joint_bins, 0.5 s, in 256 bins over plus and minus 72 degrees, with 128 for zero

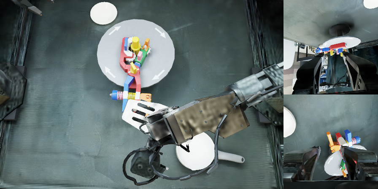R joints 24 15 -11 -19 83 -43, -118 -40 198, 28 16 -95, 29 92 25, 41. L joints 72 -12 28 -41 87 -70, 182 254 220, -36 -58 -73, 85 -53 0, 38. Camera -263 -23 776, 33 1 -95, 2 -100 0

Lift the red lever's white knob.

113 106 159 147 83 165 164 128 128 128 128 128 128 147
